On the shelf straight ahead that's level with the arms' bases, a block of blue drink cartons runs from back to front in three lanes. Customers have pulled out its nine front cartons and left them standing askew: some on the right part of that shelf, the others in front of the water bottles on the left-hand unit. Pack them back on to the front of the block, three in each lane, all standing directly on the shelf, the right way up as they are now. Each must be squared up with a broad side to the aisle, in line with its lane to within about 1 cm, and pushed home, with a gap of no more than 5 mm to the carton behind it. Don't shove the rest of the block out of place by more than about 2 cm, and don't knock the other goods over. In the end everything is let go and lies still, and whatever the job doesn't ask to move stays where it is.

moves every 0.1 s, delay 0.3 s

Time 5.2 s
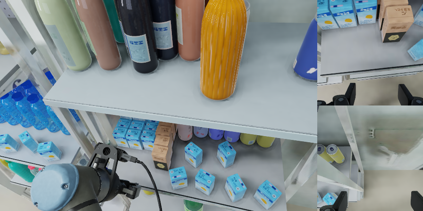C549 R606588304513587547597499474088 L460659315516591538592500461061

L515500492
L506501497
hold
hold
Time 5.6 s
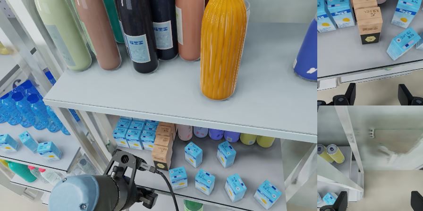C549 R606588304513587547597499474088 L470659311519590539590500456061

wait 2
L502500499
L507498498499502500500
L515496496499504500500
L523495495498505501500
L531495493498506501500
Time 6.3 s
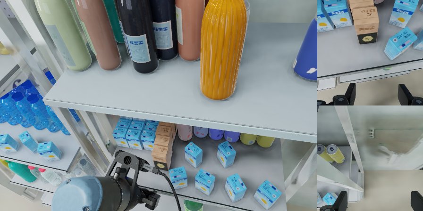C549 R606588304513587547597499474088 L471659311519590539590500456061

L537496491498507501500
L541496489499507500500
L544498487500507501500
L544500486500506501500
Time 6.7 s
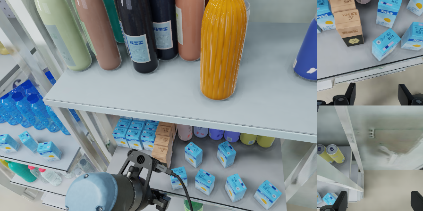C549 R606588304513587547597499474088 L479658309521591535587499451061

L540502486500505500500
L532502487500504500500
L521501491
L510500496
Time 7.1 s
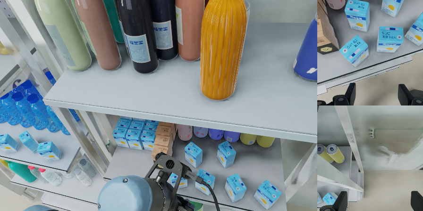C549 R606588304513587547597499474088 L494658304523592533583500444061

L502499499
hold
hold
hold
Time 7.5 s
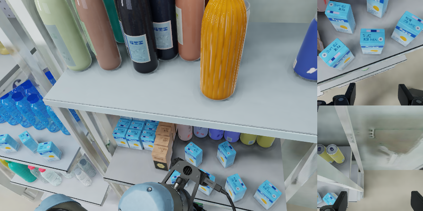C549 R606588304513587547597499474088 L501658301523592532581500441061

hold
L502501503
L508504511500501499500
L515510521
L522516530500502500500
L524523534500502500500
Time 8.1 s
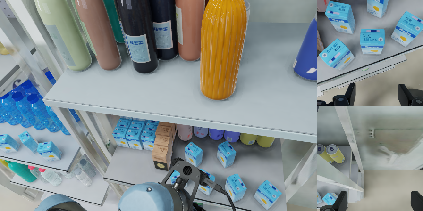C549 R606588304513587547597499474088 L501659302524592532581500441061

L525528534500503500500
L522530530
L519527524
L512518514500501500500
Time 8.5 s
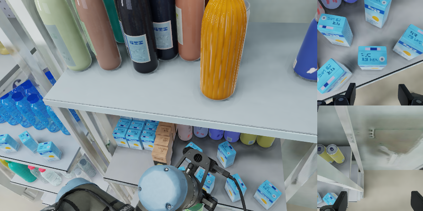C549 R606588304513587547597499474088 L510666314525592532579499439061

L506508506
L502501502
hold
hold
